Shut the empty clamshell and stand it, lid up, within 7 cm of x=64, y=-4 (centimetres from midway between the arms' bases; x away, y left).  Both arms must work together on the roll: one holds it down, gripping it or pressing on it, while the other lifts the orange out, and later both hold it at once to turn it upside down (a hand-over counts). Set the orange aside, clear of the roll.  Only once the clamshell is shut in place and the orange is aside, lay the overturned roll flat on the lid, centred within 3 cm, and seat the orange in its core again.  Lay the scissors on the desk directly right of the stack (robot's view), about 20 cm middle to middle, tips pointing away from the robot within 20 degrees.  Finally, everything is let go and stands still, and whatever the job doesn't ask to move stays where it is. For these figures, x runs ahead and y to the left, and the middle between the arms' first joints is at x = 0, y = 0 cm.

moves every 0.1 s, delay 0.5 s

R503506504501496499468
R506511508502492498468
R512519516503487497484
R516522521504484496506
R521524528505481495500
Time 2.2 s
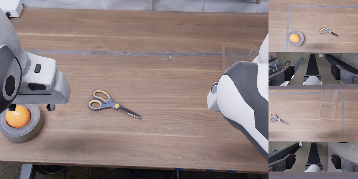C556 R566643329500600497600500495078e562556216 L440642335501600500600499498079e438556219

R524524531506477494500
R526523534506477494500
R527522535506477494500
R525522534506477494500
R525523533506477494500
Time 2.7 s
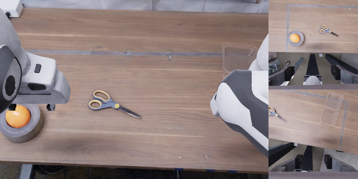C556 R572652337506600504597493522046e564553227 L440642335501600500600499498079e438556219

R522527529506477494500
R521529527506477494500
R517534523506476494500
R515536520506476494500
R510540516506478495500
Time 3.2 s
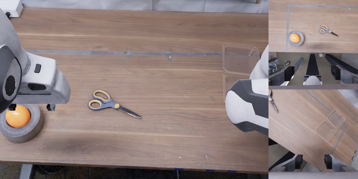C556 R585663352512598518580480557046e566550247 L440642335501600500600499498079e438556219

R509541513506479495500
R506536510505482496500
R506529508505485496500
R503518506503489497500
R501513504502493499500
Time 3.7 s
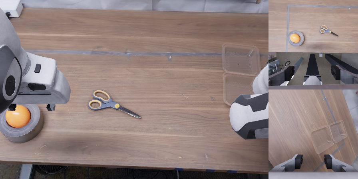C556 R594682365512593534541464584046e571555274 L440642335501600500600499498079e438556219

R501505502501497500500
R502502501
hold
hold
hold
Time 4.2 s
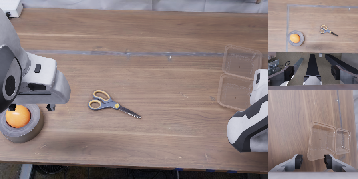C556 R597695368508590542517457589046e578563291 L440642335501600500600499498079e438556219

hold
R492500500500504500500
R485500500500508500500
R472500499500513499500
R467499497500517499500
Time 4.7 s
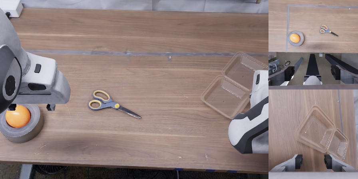C556 R597696368507590543516456589046e576564292 L440642335501600500600499498079e438556219

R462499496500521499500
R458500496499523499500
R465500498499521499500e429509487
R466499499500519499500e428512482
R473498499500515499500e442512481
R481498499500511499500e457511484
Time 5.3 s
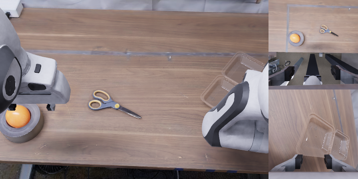C556 R583696368517590540538456581046e558565293 L440642335501600500600499498079e438556219

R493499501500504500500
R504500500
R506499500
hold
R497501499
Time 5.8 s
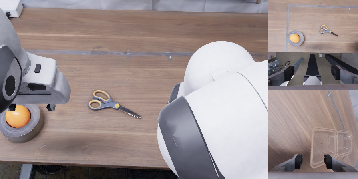C556 R568696367529590533558456568046e533568289 L440642335501600500600499498079e438556219

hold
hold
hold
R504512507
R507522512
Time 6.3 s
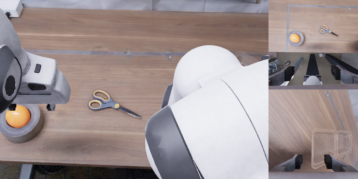C556 R569696367528590533559456568046e530569289 L440642335501600500600499498079e438556219

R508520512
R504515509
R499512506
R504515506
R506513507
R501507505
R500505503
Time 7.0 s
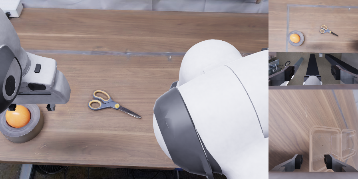C556 R571703371528590533559456568046e533573297 L440642335501600500600499498079e438556219

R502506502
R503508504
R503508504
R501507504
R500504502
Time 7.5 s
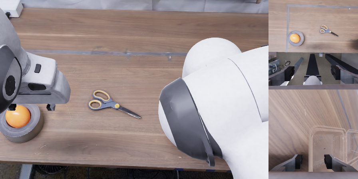C556 R573708373528590533559456568046e536577302 L440642335501600500600499498079e438556219

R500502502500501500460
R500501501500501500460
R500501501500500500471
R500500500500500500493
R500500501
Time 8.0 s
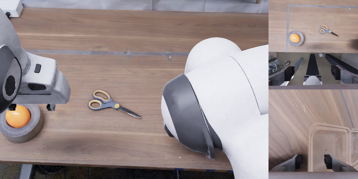C556 R574711374528590533559456568046e537579305 L440642335501600500600499498079e438556219

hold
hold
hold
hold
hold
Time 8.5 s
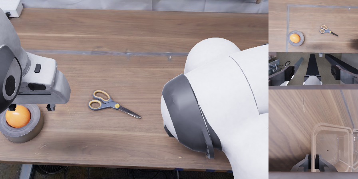C556 R574712374528590533559456568001e537578304 L440642335501600500600499498079e438556222

hold
R500490500 L502506507498497498460
R500480500 L504511513495493495460
R496471501499491500499 L506521526491489491460
R492470503499483500499 L507525533489486489460
R494474506500479500499 L510530539487483487481
R493479507500476500499 L511530541487482486500
R489485508500474501499 L511531542486482486500
R488488510500474501499 L511531542486481486500
R487491512501474501499 L512531543486481485500
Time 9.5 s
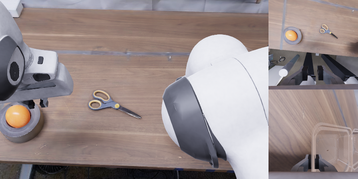C556 R573703376526590535553456573001e538574300 L442648341511599491599490511009e438553234

R485494513501475501499 L511531543486481485500
R484496513500475501498 L510531543486482485500
R485497514500474501498 L510531543487482485500
R483498516500474501498 L511531543486481485500
R483499516500474501498 L510531543486481486500
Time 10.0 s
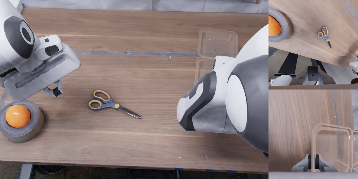C556 R567694381506590543510457590002e559566296 L449667363544586474581475553000e437555278

R482499515499474501498 L510531544486482486500
R482499516499475501498 L511531544487481485500
R483499516500475501498 L510532543487481485500
R481500516500474501498 L509532542487481486500
R482499515500474501498e538529507 L508526537488485488500
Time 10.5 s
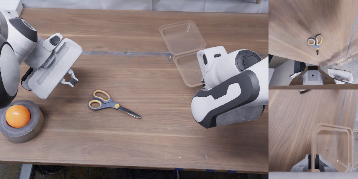C556 R560692388487590542471456585002e578568297 L455683382571566474553476582000e435570306

R484499515500474500498e533531507 L507521532491487490500
R484499515500474500498 L505513522494491493500
R482499515499474501498 L503509515496494495500
R483498516499475500498 L501504507498497498500
R485499516499476500498 L500501503
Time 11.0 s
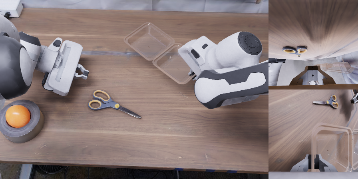C556 R550692397467590528432457559002e599580300 L461701405592538490513494599000e428595325

R486500513500480500498
R487499511500483500498
R493499507500488500498
R496499505500492500498
R497500502500496500498
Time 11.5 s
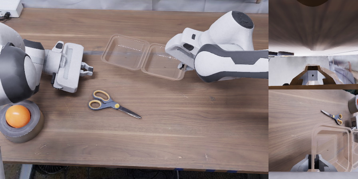C556 R542692405458590510412457521002e609594305 L463706411595531497503500600000e426605329

R498500500
hold
hold
hold
hold
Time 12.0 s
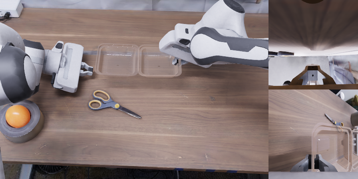C556 R538693409456590501410456504002e608601309 L463706411595531497503500600000e426605329

L512500500
L524500501
L534498501
L534495500
L520484500
L508475500
R500505500 L499467500499500503500
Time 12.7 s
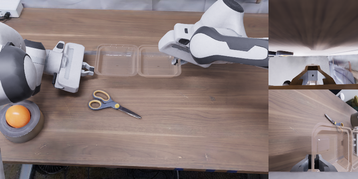C556 R538692409456590501410456504002e608601310 L468705411595531497503500600000e427604328

R500510500 L498466498499501506500
R499509501 L500480498500501506500
R499514502 L503486499500500510500
R500519502 L505489499499500516500
R499527502 L513480500499500520500
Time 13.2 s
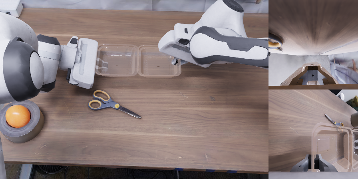C556 R538692409457590501410457503002e608601310 L477698411595532497503500600000e432598327

R499527502 L519479499500500520500
R500523502 L525490498500500520500
R500519502 L529492499499500519500
R500511502 L519493500499500511500
R499507502 L517494500499500510500
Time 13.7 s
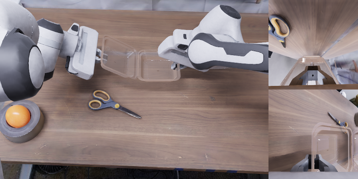C556 R538701408457590500410457504002e607605312 L480684412585553497503500600000e439585319

R500506502 L519497500499500513500
R500507501 L527493501500500513500
R500506501 L532495500500500513500
R500504501 L524501500499500514500
R500503501 L520500502500500510500
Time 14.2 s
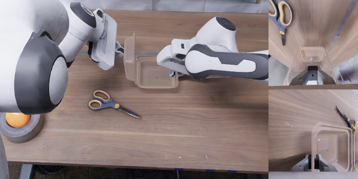C556 R538709408457590501410457504002e607610314 L491680411568573498503500600000e450577312

R499503501501500501530 L511499503500500504500
R499502502501500501530 L494503502
R500501501500500500523 L494502502
L503500501
L503500501
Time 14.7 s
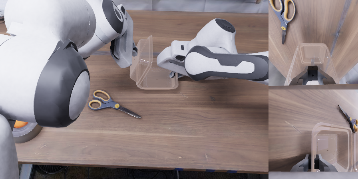C556 R538711408457590501410457504002e607611315 L507677409549587499504500600000e458576309

hold
hold
hold
hold
hold
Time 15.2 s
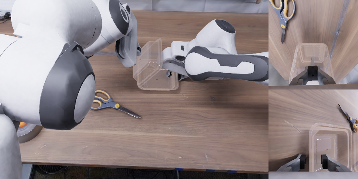C556 R538712409456590501410456504030e607611315 L506678410549587498504500600000e460576309

R507488500
R515475500
R526471499
R531478497
R530486497
R529486497 L508502500500500504500
R530484498 L517503500500500508500
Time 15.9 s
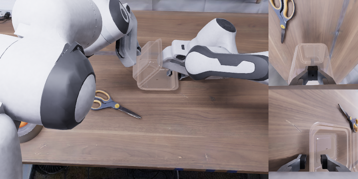C556 R541707409457590502410457504030e608610313 L506678410548588498504500600000e460576309

R530485498 L523503500501500510500
R528487498 L526507501501500512500
R525487498 L526511501500499514500
R516491499 L522509502500499511500
R506496499 L521513501500500511500
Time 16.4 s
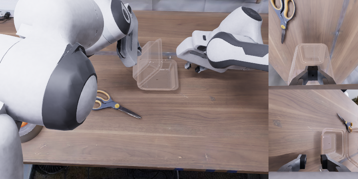C556 R557698409457590501410457504030e615604306 L509679410543590498504501600000e463578309

L516516502500500512500
L517515502500500510500
L513515501500500509500
L502514501499499509500
L504515501500500509500
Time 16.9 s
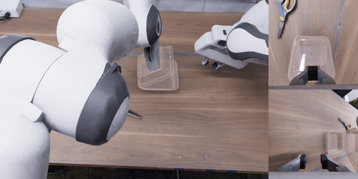C556 R568693408457590501410457504030e618602301 L522683409524597499504500600000e474583308

L506510500500500505500
L502507501500500503500
L498505502500500502500
L501508501500500503500
L502508500
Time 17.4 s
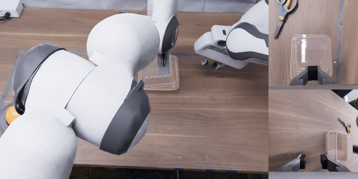C556 R568694408457590501410457504030e618602301 L528692409505600499504500600000e481591309

L501506500
L499506500
L499507500
L500506500
L500506500
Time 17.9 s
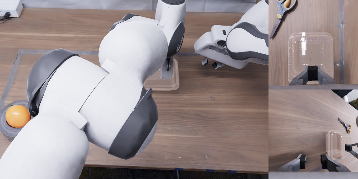C556 R568693408456590501410456504030e618602301 L529696409500600500504500600000e484595310

L500506500
L500506500
L500506500
L500506500
L500506500
L500506500
R491494496499503501469 L500495500
R481489492497506502469 L500483500
R467480486494510502485 L485470493500502500540
R460476483491514503500 L471463487500504501540
R449477479490516504500 L451472477500505500540
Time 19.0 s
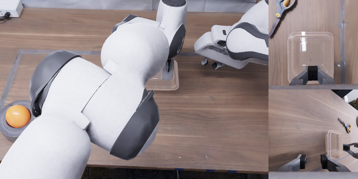C556 R568693408456590501410456504030e618601301 L529697409500600500504500600000e484595310

R443481477490518504500 L443482473500507499530
R439489475490518504500 L438492470500508499514
R439494475489518504500 L439494471500507499506
R440499476489518505500 L441497472501507499500
R439500477490518505500 L440500472501508499500
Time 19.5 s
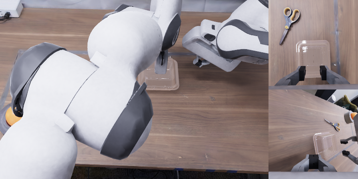C556 R552685402451587500415453524000e615595300 L521685407499600500507500600038e480585306

R439500476490518504500 L439500471501508500500
R439500476490518504500 L439499471500507500500
R439500477490518504500 L440499471500507499500
R439501477490518504500 L440499472501507499500
R439501477490518504500 L440500472501508500500
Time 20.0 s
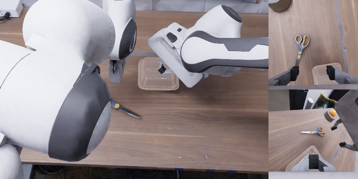C556 R516680389442581501437455563000e604587303 L484681393500600500522500598059e464567295

R438501477490518504500 L441500471501508500500
R438501477489518504500 L441500472500507499519
R439501478490518504500 L440501472500507499519
R439502479490518504500 L442506473500508500511
R438504478490518504500 L444510474501508500500
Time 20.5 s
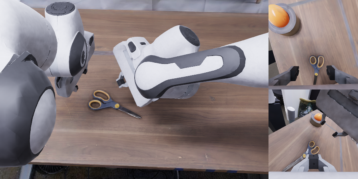C556 R482680377436576506467465588000e587584310 L451681380499600500535501594059e450558287

R439510479490518504500 L453513478501506500500
R440515480490518504500 L461514482501505499500
R449519484491515504500 L476512489501504499500
R457518488493513503500 L484509493
R473512494495509502500 L495503497
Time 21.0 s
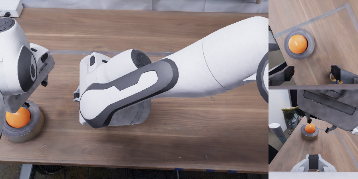C556 R449681365432572513501483599000e561585314 L418683367499600499547501588078e440555283

R481507495497505501500 L499501499
R491503499 L502501499
R497502502
hold
hold
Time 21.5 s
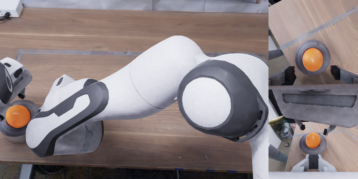C556 R426688357431570520526498597000e538590314 L405688362500600500552500586078e437556284

hold
hold
hold
hold
hold
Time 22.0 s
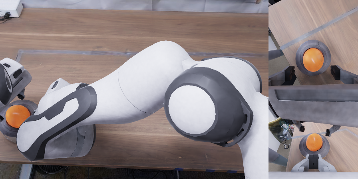C556 R423689356432570521529500596000e534592313 L405688362500600500552500586078e436556285

R495511502 L500509501
R491519503 L501516502
R490520504 L500519502
R493514504 L500514503
R495510503 L499509502
R496511502 L499508501
R496509502 L500508501
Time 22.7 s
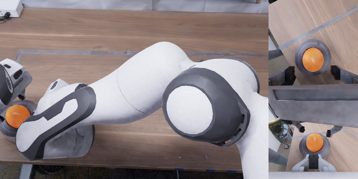C556 R421693357431570520529501596000e532595314 L406691361501600500552499586078e437557286

R497506502 L500507502
R498503501 L499504501
R499505500 L499505501
R500505500 L500506501
R500507501 L499509501
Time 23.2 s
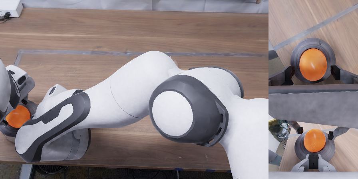C556 R418700358431570520529501596000e529602316 L406696362500600500552500586078e438560292

R500506501 L499508502
R500503501 L499504502500501500483
L500501501499501500483
L500500501499500500493
L500500501500500500495
